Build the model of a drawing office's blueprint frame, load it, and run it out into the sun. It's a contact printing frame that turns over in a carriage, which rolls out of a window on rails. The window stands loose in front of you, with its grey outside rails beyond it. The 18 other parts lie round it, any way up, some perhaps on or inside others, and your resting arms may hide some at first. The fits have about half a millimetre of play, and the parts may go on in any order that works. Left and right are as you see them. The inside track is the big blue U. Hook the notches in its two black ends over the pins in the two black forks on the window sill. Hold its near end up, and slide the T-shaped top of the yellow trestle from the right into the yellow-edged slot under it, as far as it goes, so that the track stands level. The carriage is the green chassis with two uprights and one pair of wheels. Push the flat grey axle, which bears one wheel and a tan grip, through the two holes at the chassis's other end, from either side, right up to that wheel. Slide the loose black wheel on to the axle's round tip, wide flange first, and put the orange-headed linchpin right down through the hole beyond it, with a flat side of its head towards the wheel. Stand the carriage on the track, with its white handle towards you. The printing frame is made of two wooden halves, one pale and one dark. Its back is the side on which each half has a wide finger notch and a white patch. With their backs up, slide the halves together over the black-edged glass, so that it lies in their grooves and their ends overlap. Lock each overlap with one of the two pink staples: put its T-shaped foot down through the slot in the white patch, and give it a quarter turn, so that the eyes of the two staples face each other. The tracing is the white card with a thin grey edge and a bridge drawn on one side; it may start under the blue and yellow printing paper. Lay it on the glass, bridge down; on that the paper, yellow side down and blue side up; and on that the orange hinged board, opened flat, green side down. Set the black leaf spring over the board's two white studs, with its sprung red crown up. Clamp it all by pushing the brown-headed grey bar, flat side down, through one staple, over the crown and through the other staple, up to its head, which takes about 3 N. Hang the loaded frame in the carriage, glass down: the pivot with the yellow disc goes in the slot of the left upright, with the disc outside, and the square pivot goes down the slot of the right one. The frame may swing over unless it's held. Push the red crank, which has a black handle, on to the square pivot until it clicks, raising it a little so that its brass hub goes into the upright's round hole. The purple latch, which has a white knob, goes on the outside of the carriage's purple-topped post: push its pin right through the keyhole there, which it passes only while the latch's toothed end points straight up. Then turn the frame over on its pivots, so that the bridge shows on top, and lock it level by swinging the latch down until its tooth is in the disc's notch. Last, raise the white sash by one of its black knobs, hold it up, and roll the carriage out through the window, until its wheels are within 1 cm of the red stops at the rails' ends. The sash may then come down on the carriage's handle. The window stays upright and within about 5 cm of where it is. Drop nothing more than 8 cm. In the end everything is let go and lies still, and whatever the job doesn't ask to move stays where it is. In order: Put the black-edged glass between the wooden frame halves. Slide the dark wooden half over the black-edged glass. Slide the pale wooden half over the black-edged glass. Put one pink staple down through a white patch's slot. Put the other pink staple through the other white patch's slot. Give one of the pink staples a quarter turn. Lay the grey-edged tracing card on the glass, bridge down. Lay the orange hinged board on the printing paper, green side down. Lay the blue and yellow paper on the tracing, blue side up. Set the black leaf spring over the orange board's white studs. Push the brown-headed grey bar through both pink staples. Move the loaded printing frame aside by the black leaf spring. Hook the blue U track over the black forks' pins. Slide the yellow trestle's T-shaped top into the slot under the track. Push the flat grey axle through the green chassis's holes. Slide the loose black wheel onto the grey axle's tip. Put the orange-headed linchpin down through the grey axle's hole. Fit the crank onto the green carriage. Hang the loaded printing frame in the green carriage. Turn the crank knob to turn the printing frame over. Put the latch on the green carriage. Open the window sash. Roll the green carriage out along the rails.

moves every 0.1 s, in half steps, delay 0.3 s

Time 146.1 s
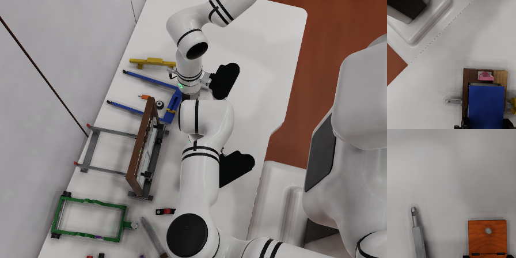C568 R499737359500600500455500411047e539627381 L509727320505599509413509452047e503633261

L500510502
L500504502
hold
hold
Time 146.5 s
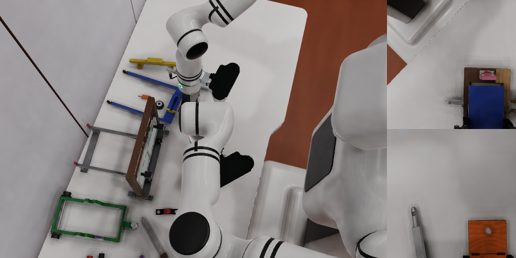C568 R499737359500600500455500411047e539627381 L510729321505599510412509453047e504634261

hold
L498506498
L498512498
L500512500
L502508502
L500504496
